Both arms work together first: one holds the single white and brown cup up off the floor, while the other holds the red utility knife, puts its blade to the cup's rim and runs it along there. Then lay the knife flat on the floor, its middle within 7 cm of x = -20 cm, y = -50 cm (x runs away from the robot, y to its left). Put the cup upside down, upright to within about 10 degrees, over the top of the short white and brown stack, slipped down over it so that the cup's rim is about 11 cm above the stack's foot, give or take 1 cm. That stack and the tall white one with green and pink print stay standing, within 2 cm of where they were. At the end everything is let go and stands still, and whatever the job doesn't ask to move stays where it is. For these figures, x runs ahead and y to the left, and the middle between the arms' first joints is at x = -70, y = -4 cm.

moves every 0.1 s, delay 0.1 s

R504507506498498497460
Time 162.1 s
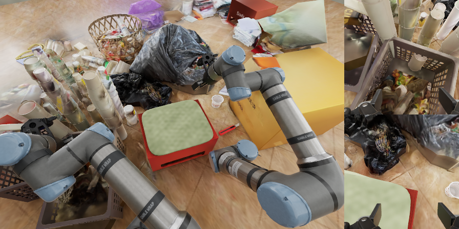C554 R537655408477589540587500550087 L387654319476588541585499552088

R507514513497496495460
R515528526494493490460
R521539537491490486490
R529552549489487481462
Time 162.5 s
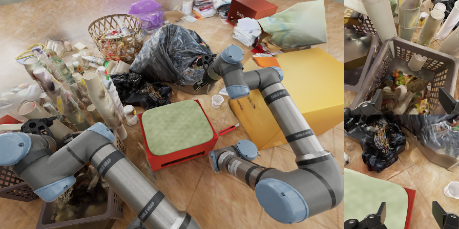C554 R538659411479590537585498552067 L387654319476588541585499552088

R534561557486484477476
R538568563485482475489
R540571566484481473489
R542575565483480473500
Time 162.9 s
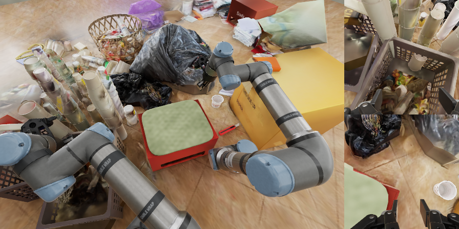C554 R544670422490596528578490561039 L387654319476588541585499552088

R544577563483480472500
R546581557483480472500
R548584551483479471500
R550585541483480472500
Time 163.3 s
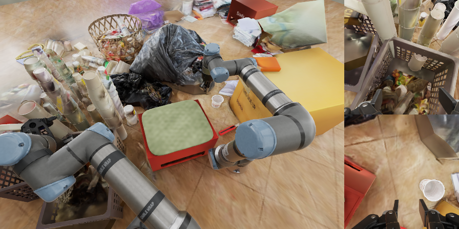C554 R556691439512598512562483577036 L387654319476588541585499552088

R550585534483480472500
R547580523484482474500
R544574516486483477500
R538562509488486481500
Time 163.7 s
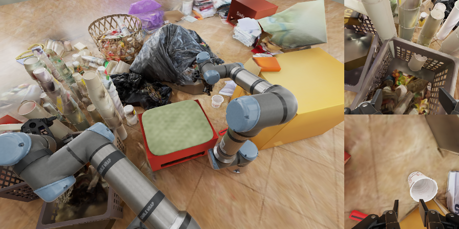C554 R568711448533594503544482588036 L387654319476588541585499552088

R532553505490488484500
R524540502492491488500
R518530500494494491500
R511519500496496494500
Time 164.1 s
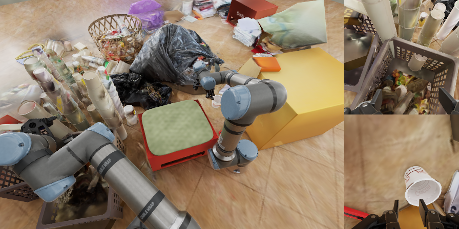C554 R575723450545589499533484593036 L387654319476588541585499552088

R507512500498498496500
R503506500
R501503500
hold
